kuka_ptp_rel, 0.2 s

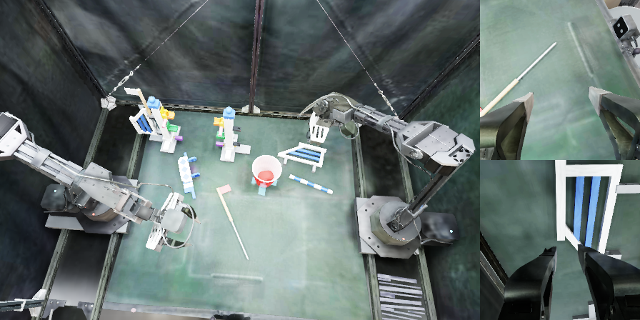R joints -51 10 16 4 60 137, 296 -219 79, 0 2 -100, -99 17 1, 22. L joints -21 -28 49 11 25 -13, -99 143 187, -17 -68 -71, -97 25 -1, 60. Camera -229 14 984, 42 2 -91, 8 -100 1

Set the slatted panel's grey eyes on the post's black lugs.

R: PTP_REL {A1 0.00, A2 0.34, A3 0.72, A4 0.04, A5 -1.10, A6 0.03}
R: GRIP(20.9)
L: GRIP(60.8)
